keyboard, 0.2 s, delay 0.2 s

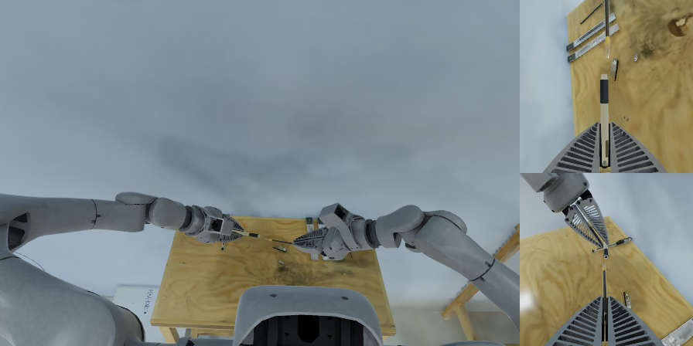R 121 792 533, -63 69 34, 47 0 88, 3. L -53 858 618, 55 75 36, -19 54 -82, 9. Camera 946, 1 69 72, 100 -2 0

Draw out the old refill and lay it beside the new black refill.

R> d38 f4 w11 i3 e11 j2 x3 L> a2 f4 s14 k6 q5 j4 x3
